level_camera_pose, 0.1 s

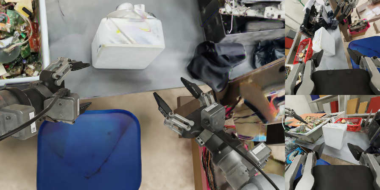R 193 696 159, -53 36 77, 85 14 52, 76. L 17 673 155, 63 66 40, 9 45 -89, 75. Camera 849, 18 96 20, 98 -19 0
R548674290447536577585514552076 L504668289563566540509545411075

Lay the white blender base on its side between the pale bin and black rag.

R548673288447536577584514552100 L504668287563566540509545411100
